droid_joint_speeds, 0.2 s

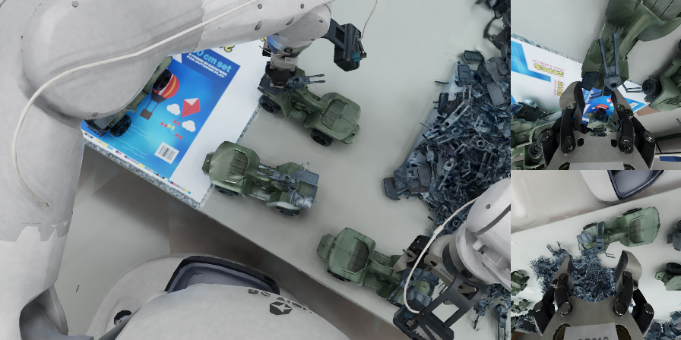R joints 73 -74 -77 -129 -77 -43 -38, 239 -221 143, -20 -3 -98, 40 91 -11, 78. L joints -21 -84 48 -66 -23 -33 -53, 500 93 86, 1 0 -100, -97 -25 -1, 47. Camera 136 71 857, 23 0 -97, 33 -94 8

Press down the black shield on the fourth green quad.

[0.00, 0.00, 0.00, 0.00, 0.00, 0.00, 0.00, 0.38, 0.02, -0.01, 0.01, 0.02, 0.01, 0.00, 0.02, 0.64]
